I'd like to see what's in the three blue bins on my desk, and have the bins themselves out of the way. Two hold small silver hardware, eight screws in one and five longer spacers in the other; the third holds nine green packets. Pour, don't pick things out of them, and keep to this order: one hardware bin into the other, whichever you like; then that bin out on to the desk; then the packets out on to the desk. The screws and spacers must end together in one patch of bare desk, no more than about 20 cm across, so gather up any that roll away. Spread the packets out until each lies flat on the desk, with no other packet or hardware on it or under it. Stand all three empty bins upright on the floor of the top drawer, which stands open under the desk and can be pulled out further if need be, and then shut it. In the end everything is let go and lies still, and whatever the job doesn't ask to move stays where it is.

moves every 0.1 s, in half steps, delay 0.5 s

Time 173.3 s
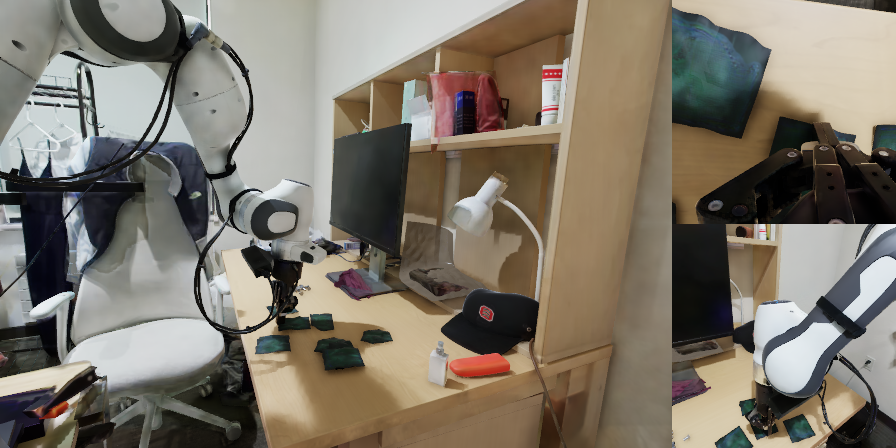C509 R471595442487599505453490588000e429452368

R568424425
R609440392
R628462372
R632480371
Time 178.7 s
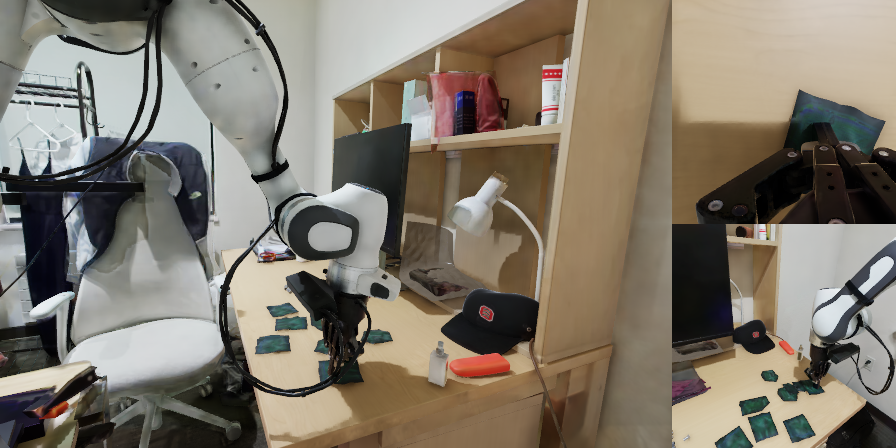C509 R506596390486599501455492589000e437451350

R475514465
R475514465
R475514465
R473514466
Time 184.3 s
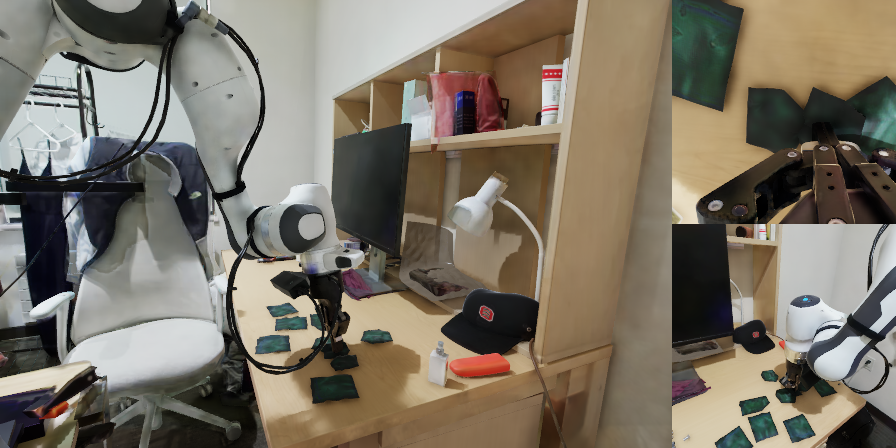C509 R507595411519598492457516589000e430451365

R464508480
R466508480
R466508480
R465508478
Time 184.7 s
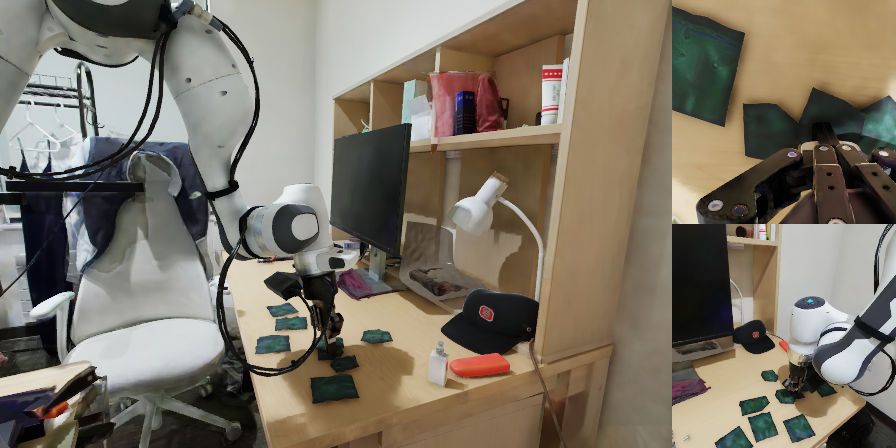C509 R504595409519598492457516589000e429450364

R464508478
R464508478
R464508478
R465508478
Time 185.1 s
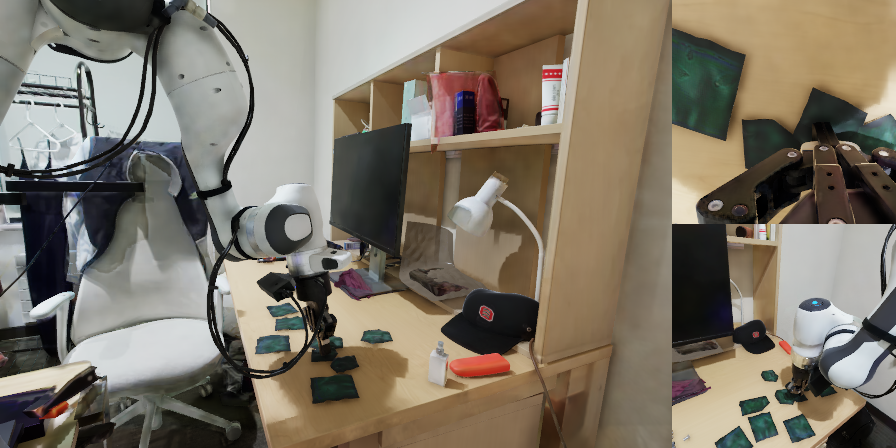C509 R501595408519598492456516589000e427449363

R465508478
R465508478
R465510478
R465510478
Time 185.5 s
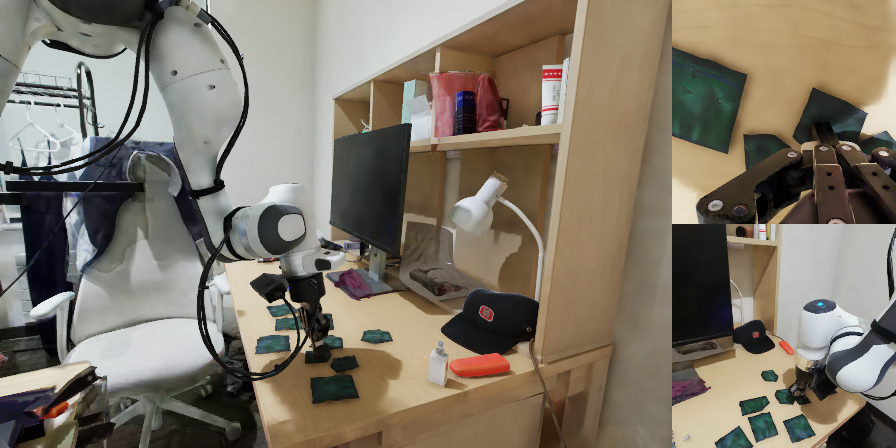C509 R498595406520598492457516589000e426447363

R465510478
R465510478
R465510478
R464510478
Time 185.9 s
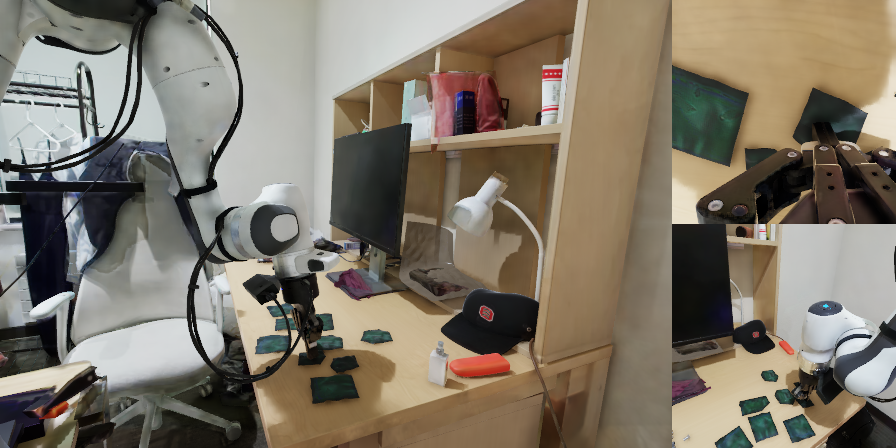C509 R495595404519598492456516589000e424446362

R464510478
R465510478
R465510478
R465510476
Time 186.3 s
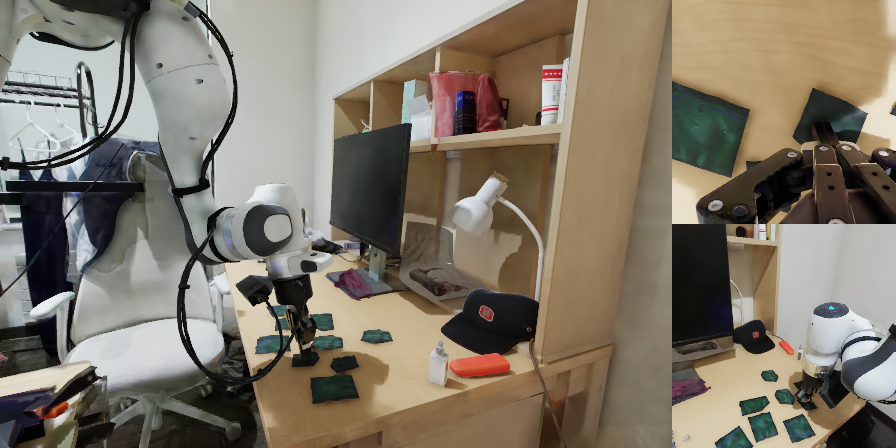C509 R491595403520598492456516589000e422445361

R465512476
R465506476
R467502477
R468468479501500504500
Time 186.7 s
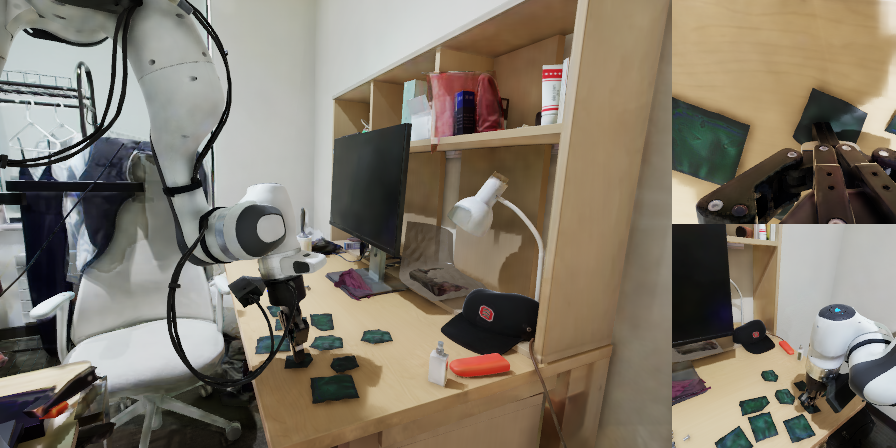C509 R488595401520598492456516589000e421444361

R472436480505500503500
R468428481511498503521
R466428480517496504521
R461446477517496504538
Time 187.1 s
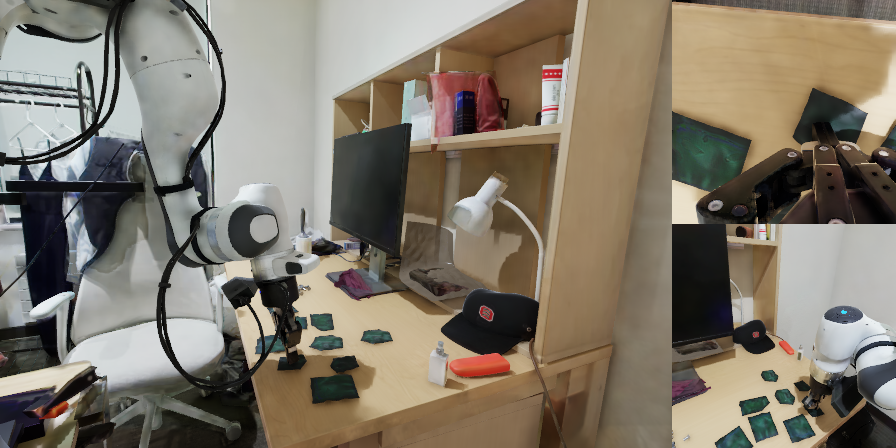C509 R485595400520598492456516589000e419443360

R459464475517496504529
R457478478517494502540
R460486479517494502532
R460488481519494501540
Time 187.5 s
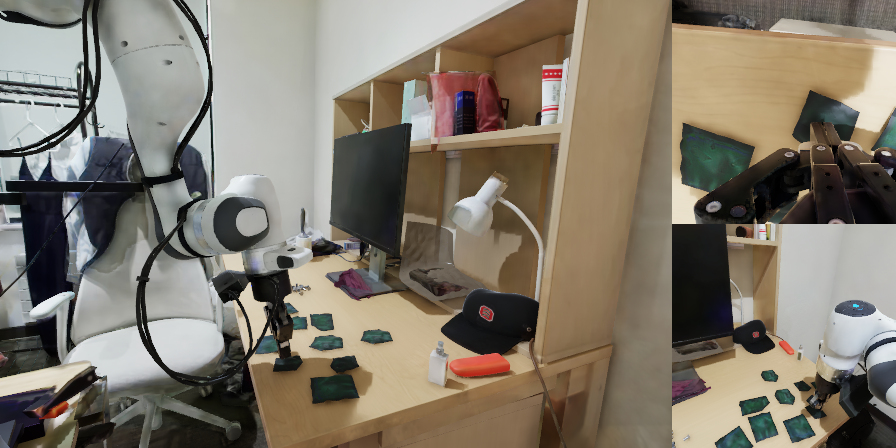C509 R481590398518598495457512589008e415439355

R462488481519494501534
R466486482523494500533
R471486485527492499525
R481486490522492498516
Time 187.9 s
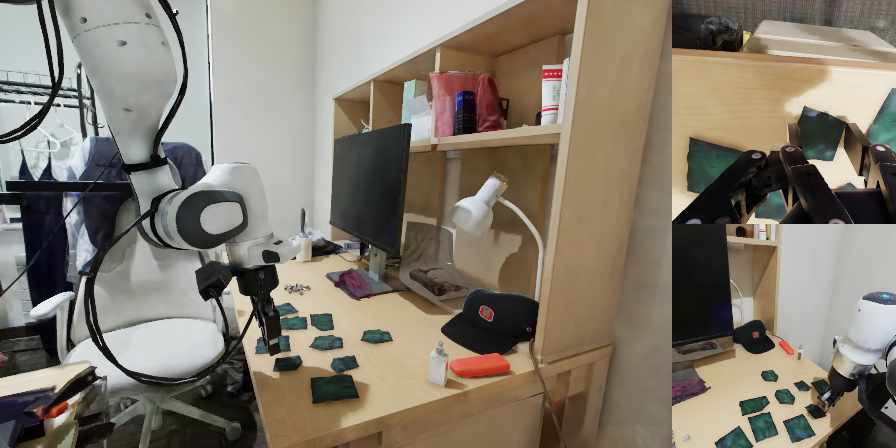C509 R475586396517598504457503590042e408435349

R487488497518492497508
R491490504514492498500
R497490513510492498500
R505488521508492498500
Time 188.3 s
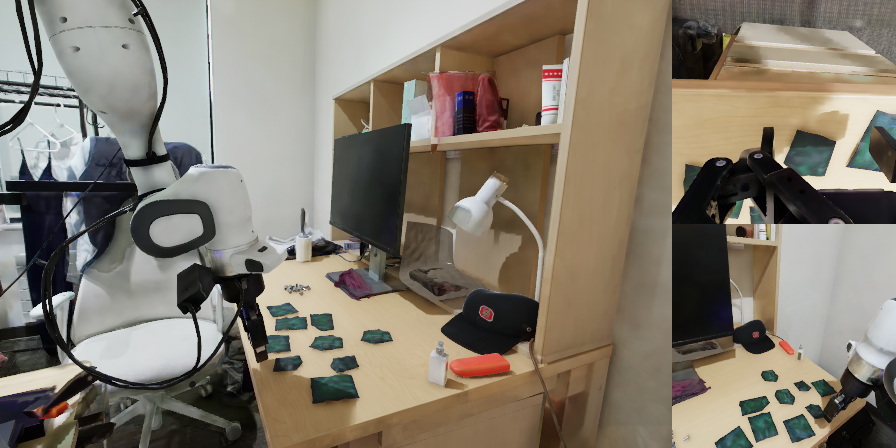C509 R469586393515598514457494590076e405434348

R510488522506494499500
R510488522506496499500
R510488522506496499500
R507490519506496500500
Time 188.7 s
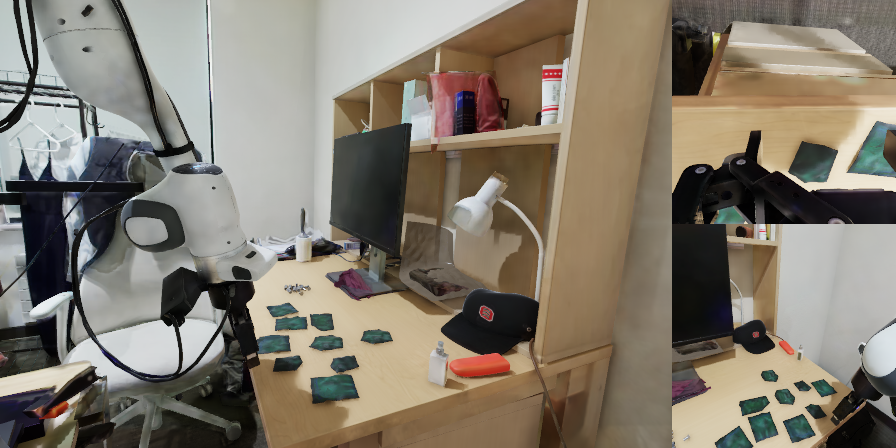C509 R466586389515597519456489589088e402433349

R503494514
R500498508
R495500505
R495502503
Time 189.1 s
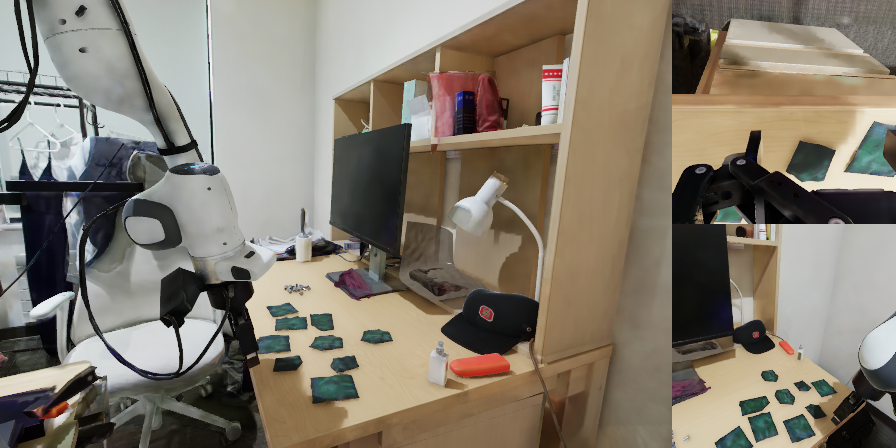C509 R467586390516597521455489589088e402433349

R494502501
hold
hold
hold
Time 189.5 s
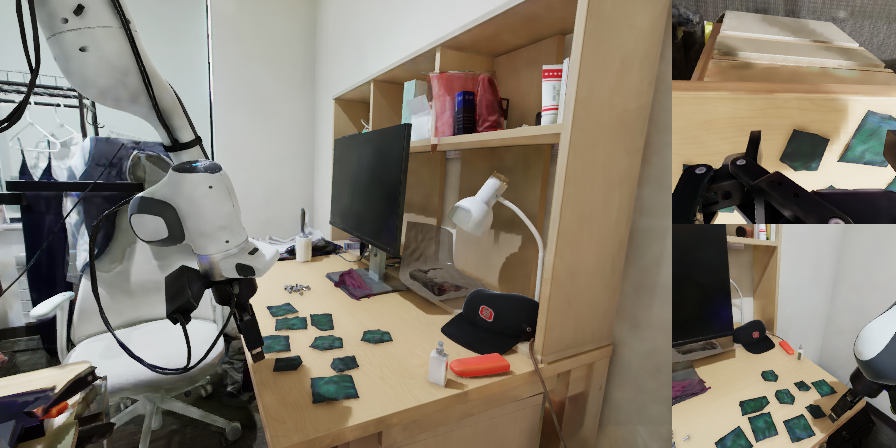C509 R468585392516596523454487588088e402433349

hold
hold
hold
hold
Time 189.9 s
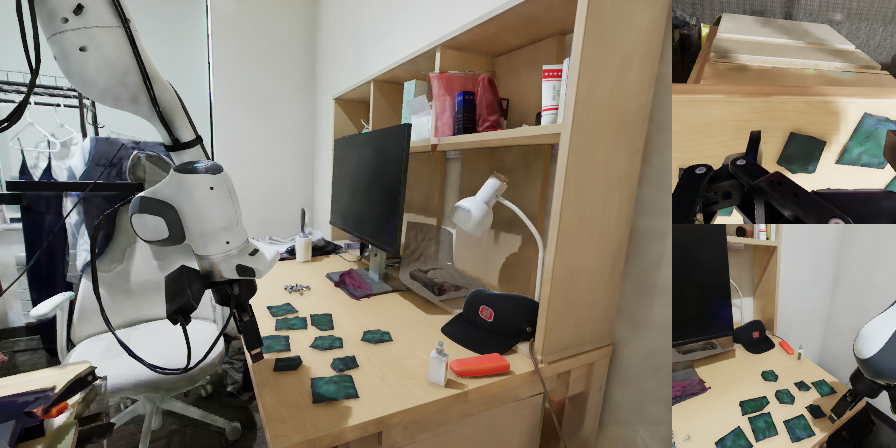C509 R467585392515596523454486588088e402433349

hold
hold
hold
hold
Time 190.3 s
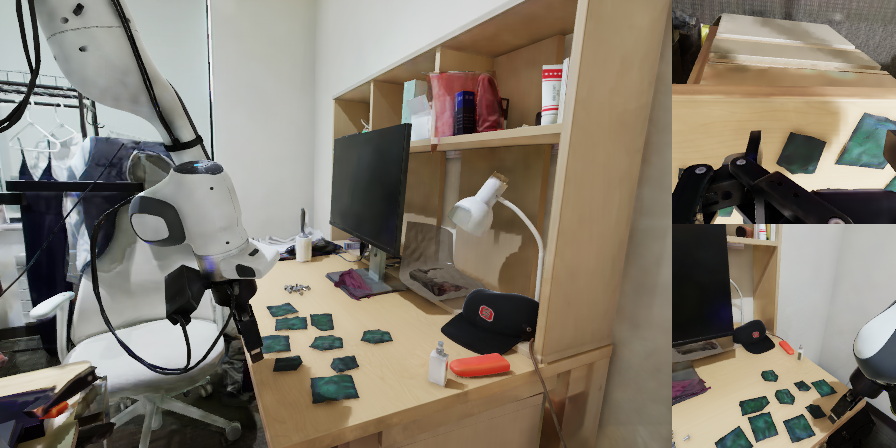C509 R467585392515596523454486588088e402433349

hold
hold
hold
hold
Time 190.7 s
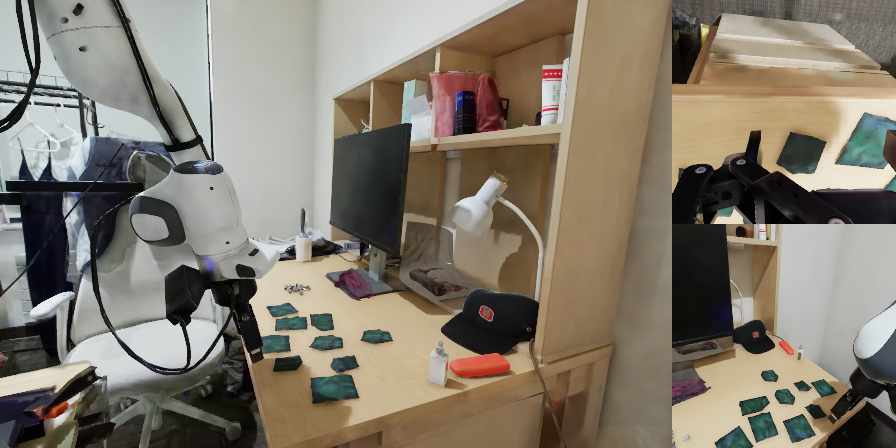C509 R467585392515596523454486588088e402433349

done
